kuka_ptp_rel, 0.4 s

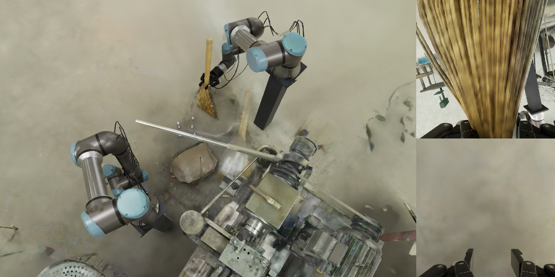R joints -111 27 81 -196 -103 119, -344 -442 147, 12 20 -97, -65 76 7, 52. L joints 242 38 35 -58 -33 -177, -418 317 280, 7 -99 14, 96 10 26, 47. Camera 335 -424 2389, -21 22 -95, 72 69 0

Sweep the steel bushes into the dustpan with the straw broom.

R: GRIP(52.6)
L: PTP_REL {A1 0.42, A2 -13.54, A3 30.60, A4 -38.45, A5 2.56, A6 28.13}
L: GRIP(47.4)
